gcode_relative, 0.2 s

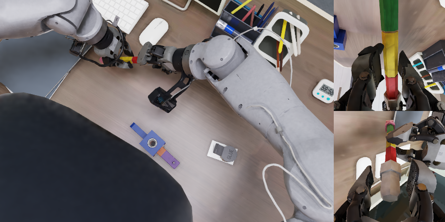R 397 145 201, -18 73 -65, -13 64 76, 52. L 381 206 151, 9 -42 -90, 98 21 0, 20. Camera 194 -44 967, 15 9 -98, 54 -84 0

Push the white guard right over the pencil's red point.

T1 G91 G1 X3.5 Y-19.7 Z16.3 A0.0 B0.0 C0.0 S52.6
T2 G91 G1 X0.3 Y-1.0 Z0.8 A-0.2 B-0.1 C-0.1 S0.3
